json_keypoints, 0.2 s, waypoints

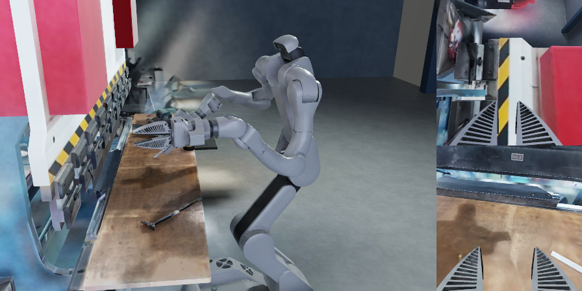R 336 -336 90, 74 1 -67, 2 -100 0, 86. L 521 375 400, 99 10 0, 0 0 100, 30. Base. Camera 610 1672 838, -25 -91 -34, -96 27 0
{"right": {"points": [246.9, -337.7, 169.9, 334.9, -282.9, 89.5, 337.3, -389.0, 89.9]}, "left": {"points": [401.3, 362.7, 399.9, 520.7, 375.1, 424.9, 520.6, 374.9, 374.5]}, "base": [0.0, 0.0, 0.000]}

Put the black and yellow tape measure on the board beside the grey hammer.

{"right": {"points": [235.1, -359.1, 173.4, 323.9, -304.1, 93.3, 325.8, -411.9, 94.1]}, "left": {"points": [401.1, 362.8, 400.2, 520.6, 375.1, 425.8, 520.4, 374.9, 373.6]}}
